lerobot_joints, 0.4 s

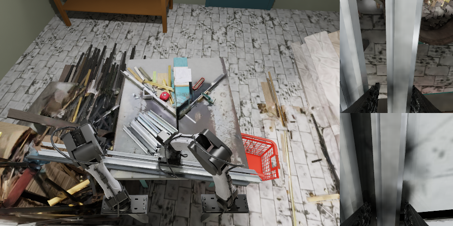R joints 46 113 60 -38 0 -37, 221 -7 14, -1 -2 -100, 99 -14 0, 33. L joints 31 115 62 -38 0 -51, 278 399 13, -1 -1 -100, 99 -14 -1, 33. Camera -145 0 1046, 55 2 -83, 0 -100 -2
{"right_j1.pos": 45.9, "right_j2.pos": 113.1, "right_j3.pos": 60.0, "right_j4.pos": -37.6, "right_j5.pos": 0.0, "right_j6.pos": -36.6, "right_grip.pos": 35, "left_j1.pos": 31.3, "left_j2.pos": 115.0, "left_j3.pos": 62.3, "left_j4.pos": -37.7, "left_j5.pos": -0.1, "left_j6.pos": -51.0, "left_grip.pos": 35}

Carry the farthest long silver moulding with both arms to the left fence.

{"right_j1.pos": 45.9, "right_j2.pos": 113.1, "right_j3.pos": 60.0, "right_j4.pos": -37.6, "right_j5.pos": -0.1, "right_j6.pos": -36.6, "right_grip.pos": 30, "left_j1.pos": 31.3, "left_j2.pos": 115.0, "left_j3.pos": 62.3, "left_j4.pos": -37.5, "left_j5.pos": -0.1, "left_j6.pos": -51.0, "left_grip.pos": 30}
